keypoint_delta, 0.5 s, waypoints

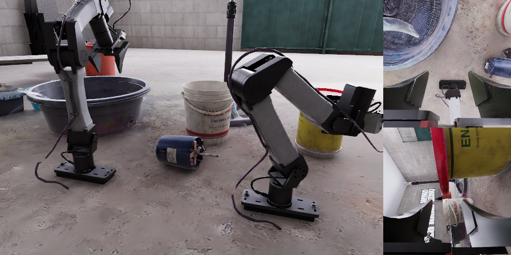R 434 268 886, 29 11 95, -6 99 -10, 64. L -316 172 1119, 13 89 44, 96 -1 -27, 87. Camera 486, 0 35 94, 100 0 0

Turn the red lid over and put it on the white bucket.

R508500514499495498503487504
